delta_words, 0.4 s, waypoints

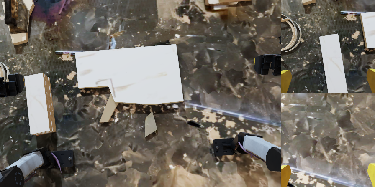R 443 754 260, -3 88 47, 100 0 5, 94. L -449 756 193, -4 89 45, 100 1 5, 94. Camera 1073, 0 98 20, 100 0 0

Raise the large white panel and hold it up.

R left 34 down 26 near 10 tipaway 3 ccw 6 tipright 4 close 50 L right 4 down 3 near 1 close 17
